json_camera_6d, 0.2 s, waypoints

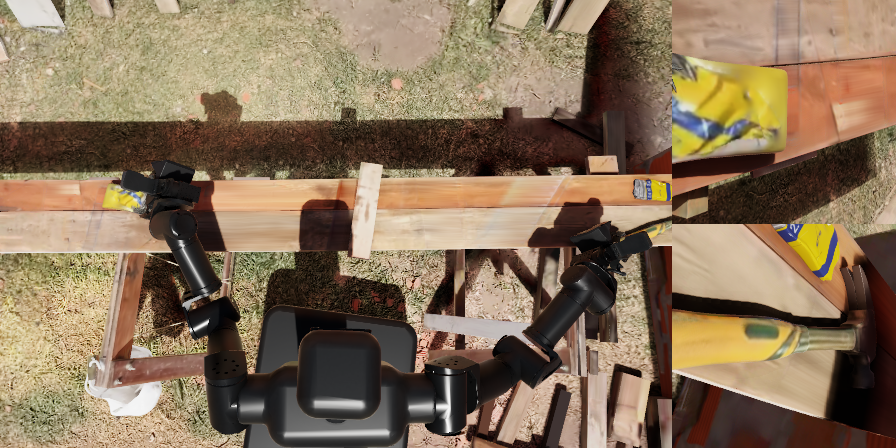R 841 57 1469, 77 -19 62, 37 91 -19, 41. L -546 -77 1443, -70 3 71, 16 -97 20, 105. Camera 1471, 0 -20 -98
{"right": {"position": [0.841, 0.057, 1.469], "rotation": [0.525, -0.373, -0.765, 0.372, 0.909, -0.187], "gripper": 0.041}, "left": {"position": [-0.546, -0.077, 1.443], "rotation": [-0.694, -0.249, -0.675, 0.155, -0.968, 0.198], "gripper": 0.105}}

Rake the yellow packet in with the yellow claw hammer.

{"right": {"position": [0.847, 0.047, 1.469], "rotation": [0.515, -0.381, -0.768, 0.397, 0.900, -0.180], "gripper": 0.000}, "left": {"position": [-0.545, -0.077, 1.443], "rotation": [-0.694, -0.249, -0.675, 0.156, -0.968, 0.198], "gripper": 0.105}}
